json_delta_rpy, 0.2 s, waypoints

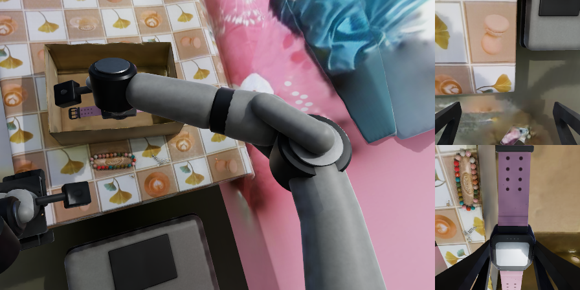R 473 -14 158, 0 -1 -100, 100 -7 0, 40. L 288 176 131, -5 -1 -100, -100 -1 5, 90. Camera 213 5 798, 19 -32 -93, -26 -93 27

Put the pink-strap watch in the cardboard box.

{"right": {"position": {"x": 22.6, "y": 2.5, "z": -30.7}, "rotation": {"roll": 0.0, "pitch": 0.3, "yaw": 0.3}, "grip": 0.38}, "left": {"position": {"x": -0.1, "y": -0.2, "z": 0.1}, "grip": 0.99}}
